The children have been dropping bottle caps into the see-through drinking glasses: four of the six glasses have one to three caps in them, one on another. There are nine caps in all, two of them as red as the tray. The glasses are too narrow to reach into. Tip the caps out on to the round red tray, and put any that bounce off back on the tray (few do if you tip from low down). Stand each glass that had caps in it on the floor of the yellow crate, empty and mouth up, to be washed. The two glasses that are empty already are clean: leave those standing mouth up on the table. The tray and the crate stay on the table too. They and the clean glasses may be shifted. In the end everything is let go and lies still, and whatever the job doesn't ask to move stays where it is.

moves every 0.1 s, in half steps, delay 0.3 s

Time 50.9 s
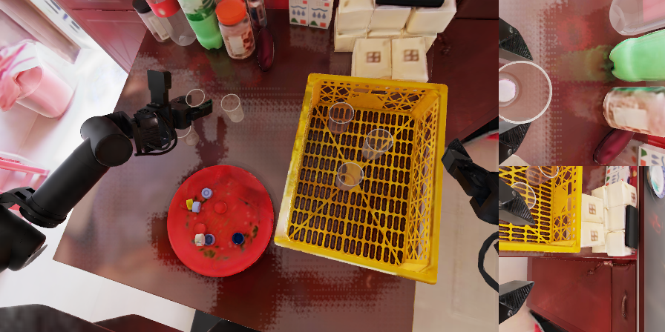C570 R577624295519562576597500476070e568513205 L429673364524568569595500468068e361608257

L501496504500500500478
L502496501502500499478
hold
hold
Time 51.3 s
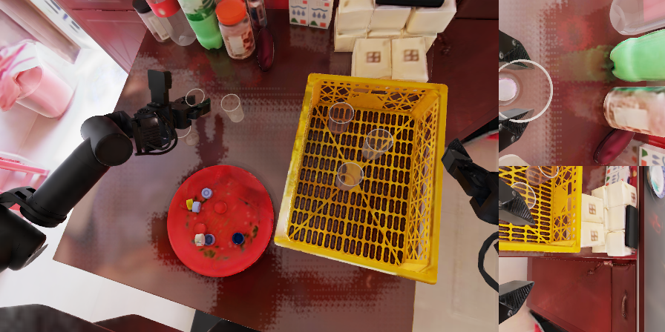C570 R577624295519562576597500476070e568513205 L429673364523569569595500468048e362608257

hold
hold
hold
hold
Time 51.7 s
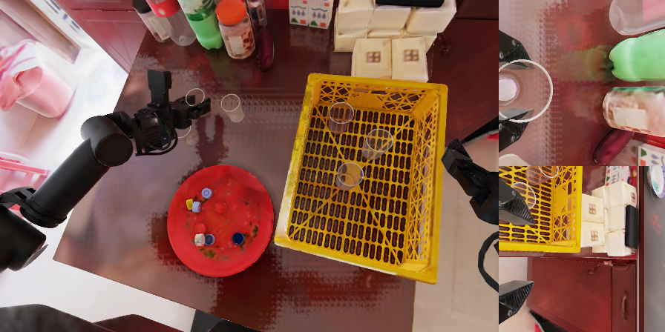C570 R577624295519562576597500476070e568513205 L429673364523568569595500468048e362608257

L501480498501504502490
L505460494501506502490
L511438482508520506490
L518426470515532510490
L529434448521546515490
L537446433524556518490
L538460424526560517490e431454493
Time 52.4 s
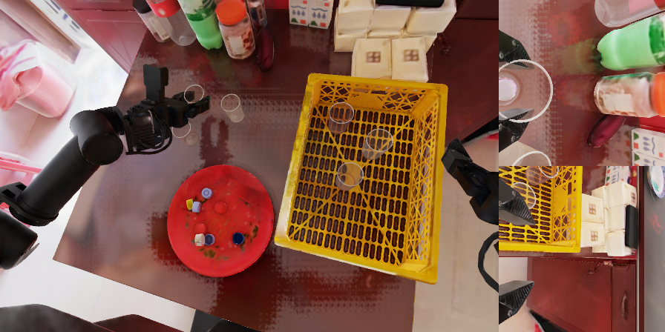C570 R577624295519562576597500476070e568513205 L432663361529566569591504458048e356605257

L536470423528560517490e440454493
L538488418529558514490
L538498418531560514490
L537514414532560511490
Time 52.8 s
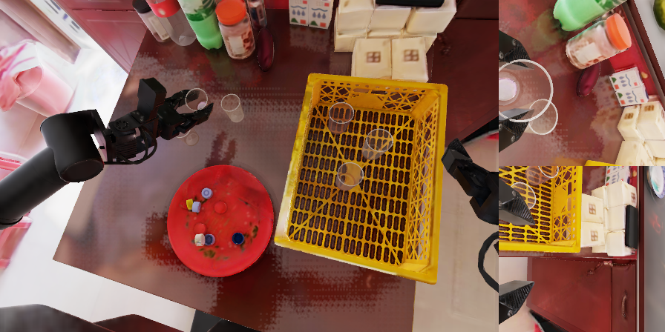C570 R577624295519562576597500476070e568513205 L440652350547558566570521432048e344598257

L537518418534558511490
L537526418536556508490
L540520422537556504490
L538524422535554500490
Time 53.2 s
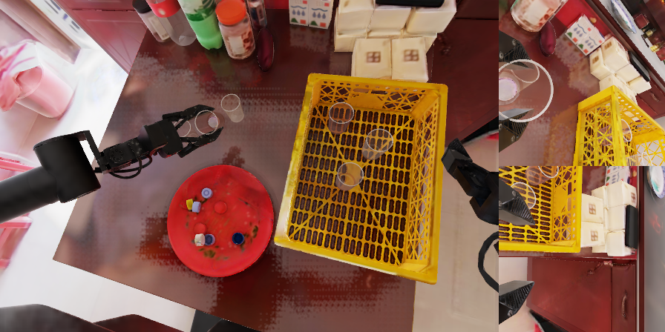C570 R577624295519562576597500476070e568513205 L452650331572547551528548417048e336590257

L541520426537554498490e529526508
L543520425538552493490e539534512
L544516429536550489490
L545518426538550487490
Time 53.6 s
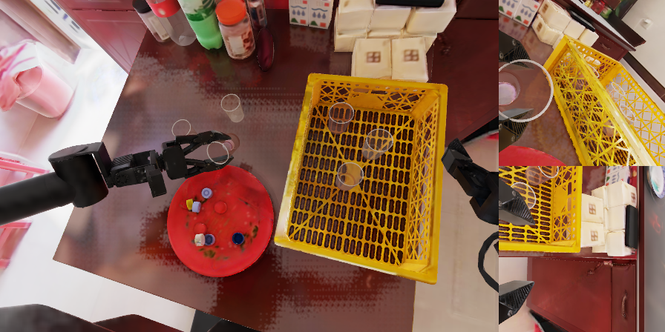C570 R577624295519562576597500476070e568513205 L461654312589537527493570429048e337591258

L546516430539550484490
L544520435539546482490
L541520442540542480490
L529514458545532483490
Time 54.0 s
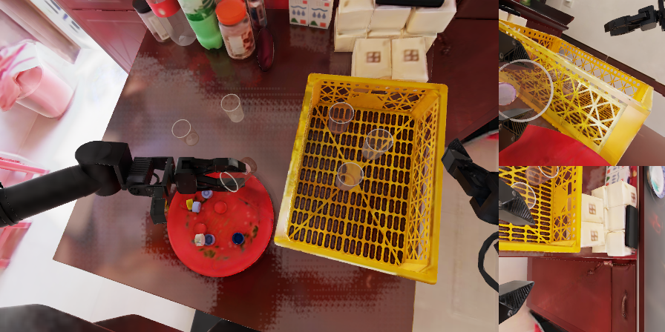C570 R577624295519562576597500476070e568513205 L469658293597525499477588458048e347597263

L519506474549522483490
L507498488552514485490
L499496490554512484490
L490490493554510484490
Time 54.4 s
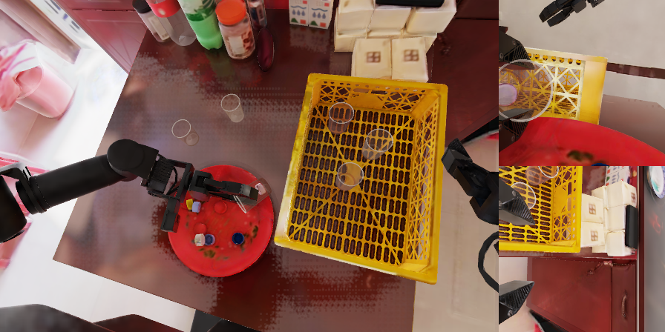C570 R577624295519562576597500476070e568513205 L475662282596517479480598490048e357600268

L489490491552508487490
L489480491550508487490e468494476
L489472491547508488490e468492476
L490466495546506487490
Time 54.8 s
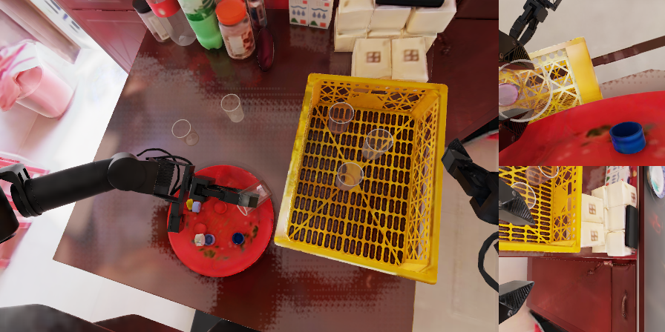C570 R577624295519562576597500476070e568513205 L475662280596516476494593537048e354599267

L490466493546506487490
L490470493547506488490
L490472493547508488490
L490476495545508489490
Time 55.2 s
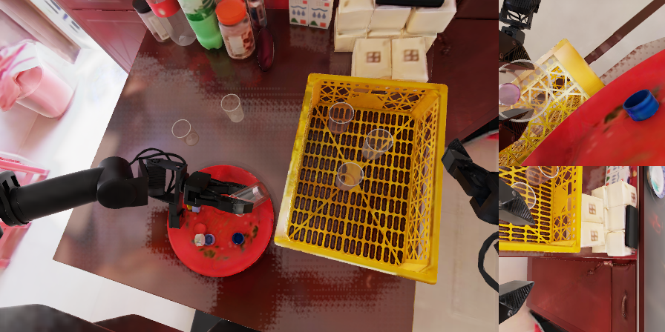C570 R577624295519562576597500476070e568513205 L474656278596516476505573568048e348598263

L491478496545508489490
L491480496542506488490
L493482498538506489490
L495490497526504495490
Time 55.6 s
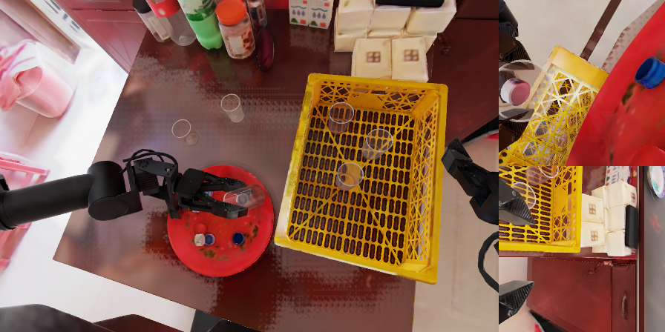C570 R577624295519562576597500476070e568513205 L472651277596516476515545588048e344595261

L496492499515502496490
L496496501508500498490
hold
hold
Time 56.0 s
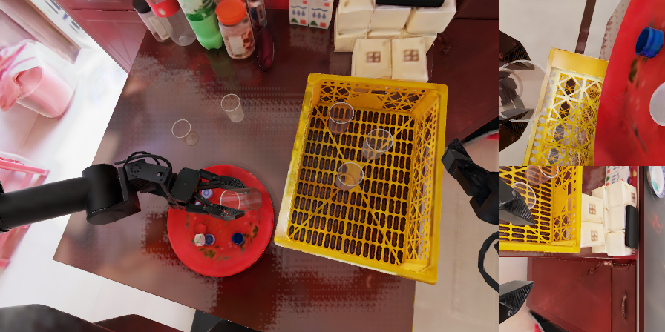C570 R577624295519562576597500476070e568513205 L471648277596516476520523595048e342594260

hold
hold
hold
hold
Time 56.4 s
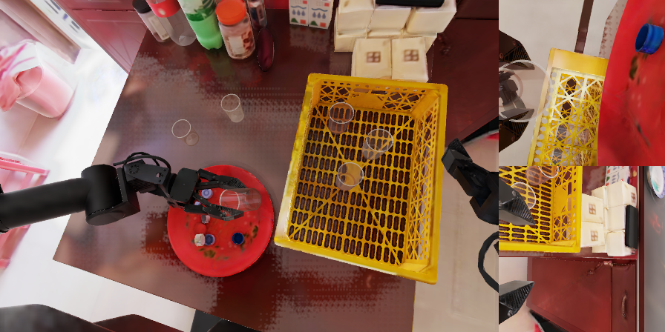C570 R577624295519562576597500476070e568513205 L471647277596516476520519596048e342594260

hold
hold
hold
hold
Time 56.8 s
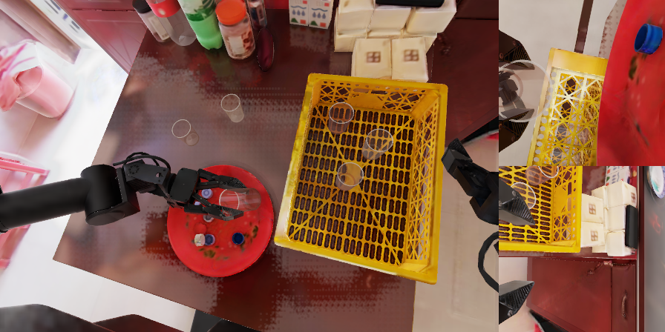C570 R577624295519562576597500476070e568513205 L471647277596516477520519596048e342594260

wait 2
L502472499487498504490
L504446499471496508490
L516432499458494514490
L527438500449494519490
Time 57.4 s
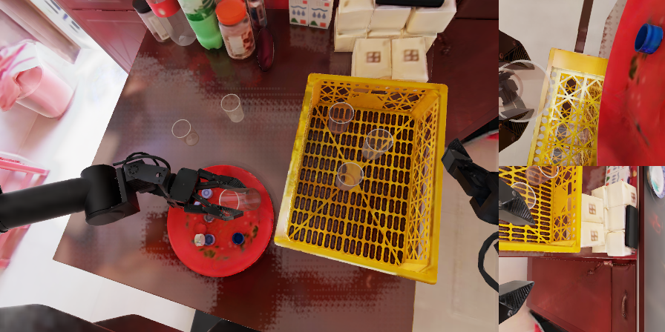C570 R577624295519562576597500476070e568513205 L471647277596516477520519596048e342594260

L542454494445494525490
L555470496442492529490
L564474492438490531490
L567478495439488533490
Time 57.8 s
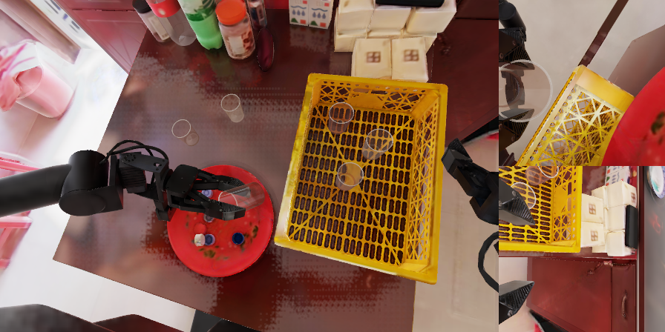C570 R577624295519562576597500476070e568513205 L474637275595521476509556582048e340589265

L567482493441486534490
L569484492441484534490
L568492490439480534490
L568500489440478536490e574540495
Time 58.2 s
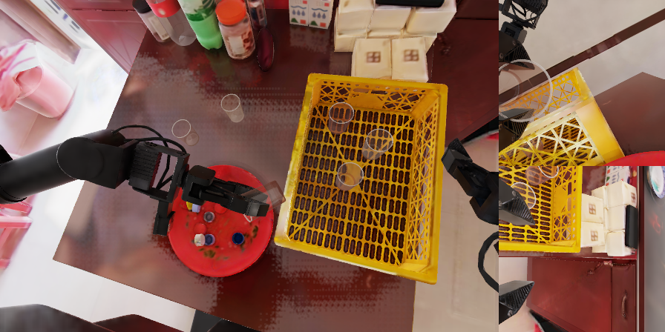C570 R577624295519562576597500476070e568513205 L486634273590533472483587546048e351593272

L568506482442476536490e570542482
L569506480441474534490
L566512476442472536490
L566516476442470538490
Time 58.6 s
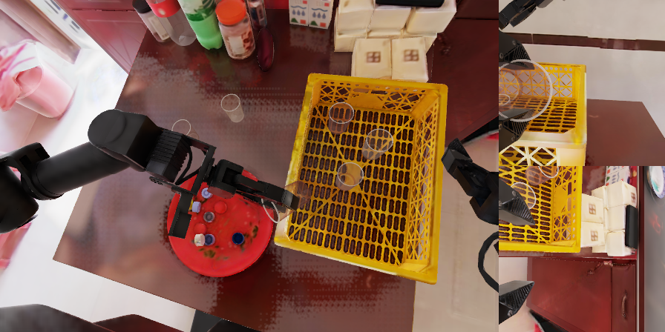C570 R577624295519562576597500476070e568513205 L498635272584545470453588500048e365600274

L569516473444468537490
L570518475446464537490
L572516475448462536490
L572518475451462537490
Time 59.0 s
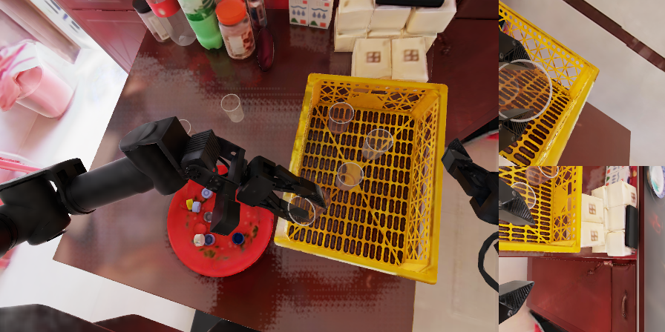C570 R577624295519562576597500476070e568513205 L509639270577555468437565459048e376607269

L565524479459466531490
L557532481466470527490
L538554489478478519490e550486508
L527560494490490509490
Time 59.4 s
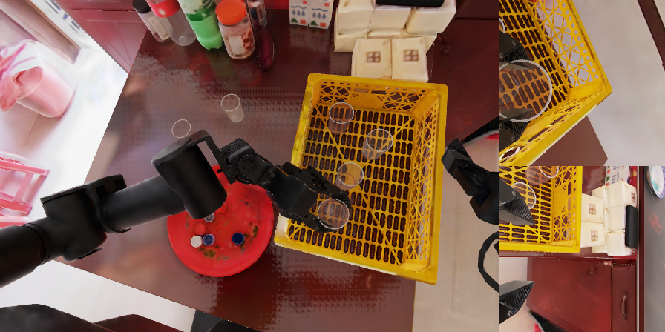C570 R577624295519562576597500476070e568513205 L523647267568565466443519420048e397611262

L507568504497496505490
L504564505
L504550499e503494510
L501538496e502494514
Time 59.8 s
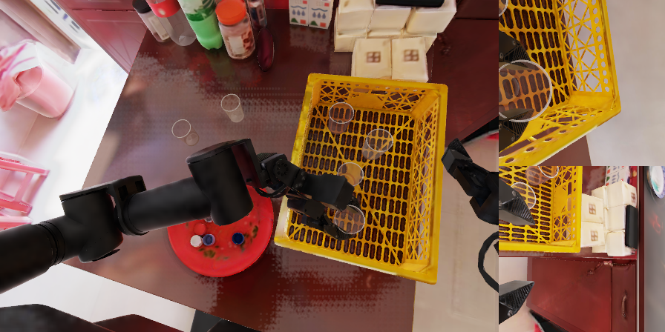C570 R577624295519562576597500476070e568513205 L529659265565568466453500412048e407609262

L501518504
L500512506
L503502503
L502498501
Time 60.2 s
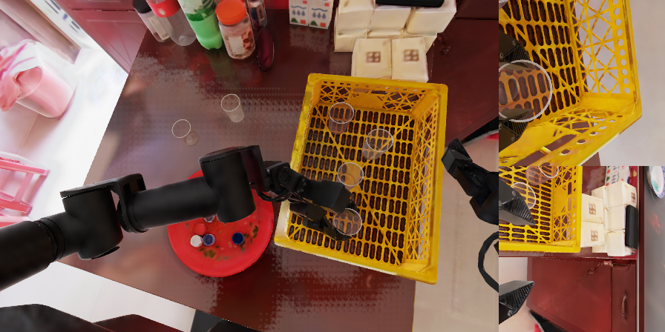C570 R577624295519562576597500476070e568513205 L529668264565568466453500412048e407609263

L504498501
L504498501
L502498501
L502498501
L502498501
L502498501
L504498501
L502498501
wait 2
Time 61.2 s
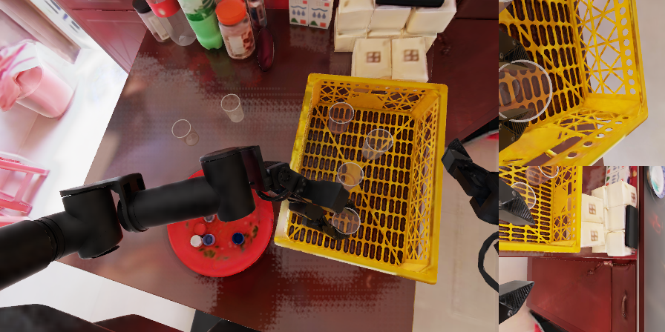C570 R577624295519562576597500476070e568513205 L529669265564568466453500412048e407609263

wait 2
L502498501500500500524
L502498499500500500524
L502498499500500500520
L500500500500500500508
hold
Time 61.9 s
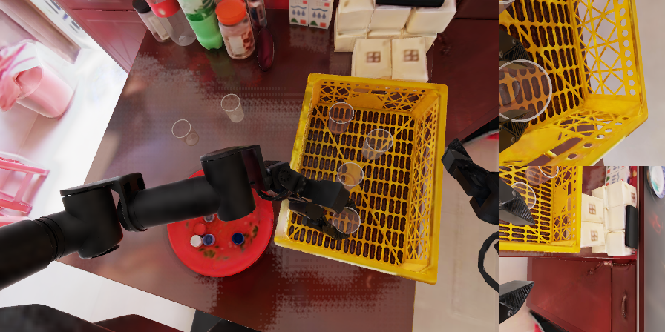C570 R577624295519562576597500476070e568513205 L529669265565568466453500412056e407608263

hold
hold
hold
hold
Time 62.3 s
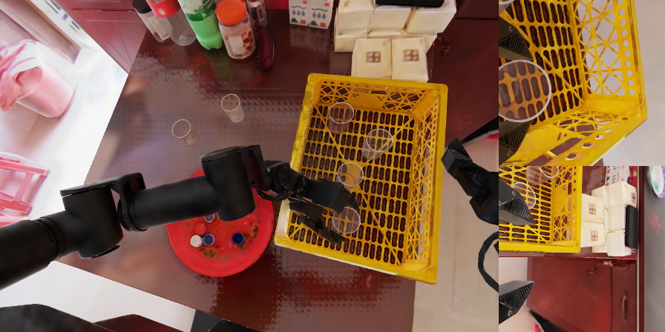C570 R577624295519562576597500476070e568513205 L530669265565568466453500412070e407608263

hold
L494474502
L489448505
L484422517
L479412527
L475406543e475476551
L470406555e476470559
L468414568
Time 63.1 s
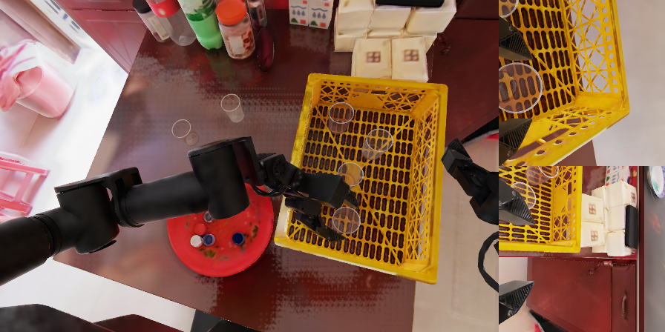C570 R577624295519562576597500476070e568513205 L527658266564568465453499412070e404607266

L470420563
L479444548
L487462533
L492484515
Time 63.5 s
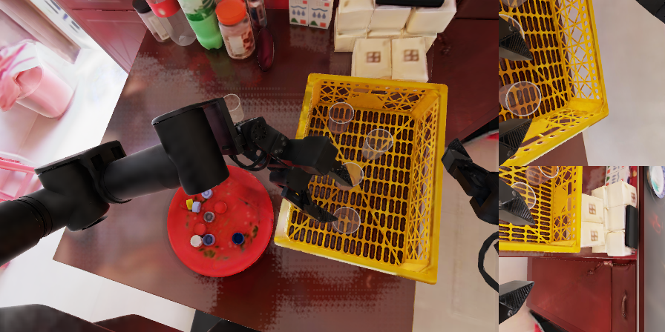C570 R577624295519562576597500476070e568513205 L522642274564568465453499412070e400603275

L498494507e495490512
Le496492509
L497502505
L497502503
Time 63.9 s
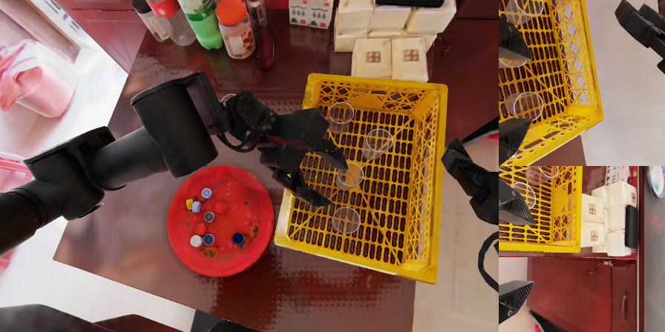C570 R577624295519562576597500476070e568513205 L519633280565568466453500412070e399600280

L496504501
L496502501
hold
hold
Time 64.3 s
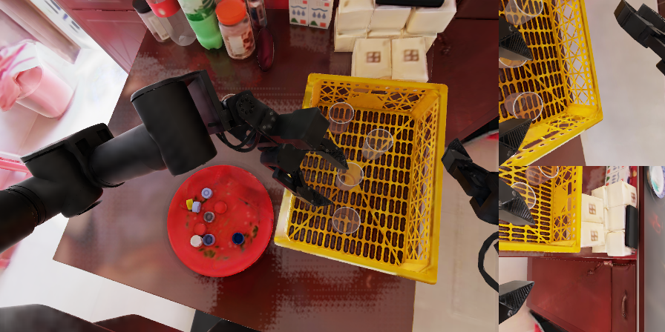C570 R577624295519562576597500476070e568513205 L519633281565568466453501412070e399599281

hold
hold
hold
hold
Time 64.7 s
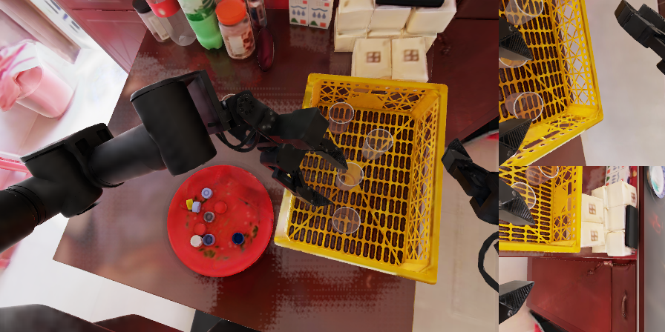C570 R577624295519562576597500476070e568513205 L519633281565568466453500412070e398599281

hold
hold
hold
hold
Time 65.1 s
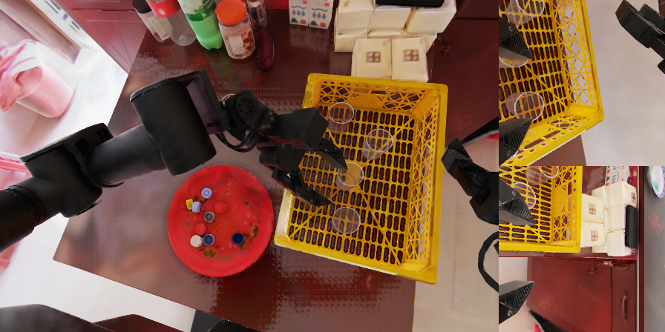C570 R577624295519562576597500476070e568513205 L519633281565568466453500412070e398599281

hold
hold
hold
hold
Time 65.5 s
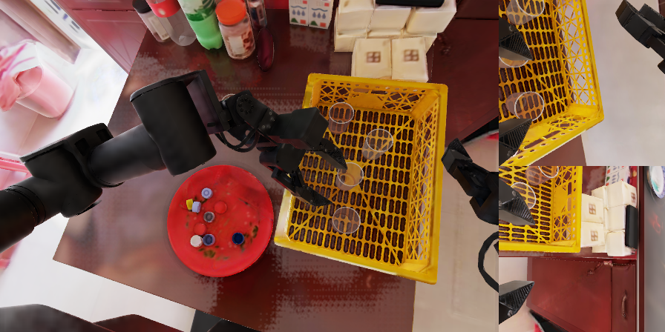C570 R577624295519562576597500476070e568513205 L519633281565568466453500412070e398599281

done
